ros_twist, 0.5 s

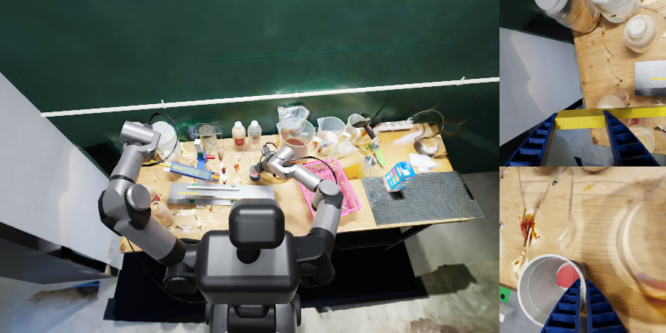R 543 -70 77, 36 27 -89, 20 -96 -21, 6. L 448 474 386, 27 42 -86, -5 -89 -45, 55. Camera -181 -18 1344, 51 1 -86, -1 -100 -2

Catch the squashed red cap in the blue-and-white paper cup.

right_twist: {linear: {x: 0.000, y: 0.000, z: -0.001}, angular: {x: -0.02, y: -0.01, z: 0.00}}
right_gripper: {position: 0.035}
left_twist: {linear: {x: 0.000, y: 0.000, z: 0.000}, angular: {x: 0.00, y: 0.00, z: 0.00}}
left_gripper: {position: 0.039}
